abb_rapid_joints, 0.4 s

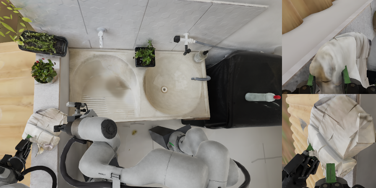R joints 90 13 -34 -111 49 161 41, 397 328 361, 24 67 -70, -24 -66 -72, 0. L joints -12 -34 58 -156 -39 147 25, 403 515 253, 68 -38 -63, 48 -42 77, 38. Camera 351 62 1170, 7 -20 -98, -37 -92 16
T_ROB_R: MoveAbsJ [90.3,12.6,-33.6,-111.0,49.2,161.4,40.6], vmax, fine, tool0;
T_ROB_R: g_MoveTo 0.0;
T_ROB_L: MoveAbsJ [-12.3,-34.0,57.5,-156.1,-38.7,147.0,24.6], vmax, fine, tool0;
T_ROB_L: g_MoveTo 38.2;

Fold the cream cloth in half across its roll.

T_ROB_R: g_MoveTo 0.5;
T_ROB_L: MoveAbsJ [-13.3,-35.2,53.2,-159.7,-46.7,160.4,20.0], vmax, fine, tool0;
T_ROB_L: g_MoveTo 11.2;
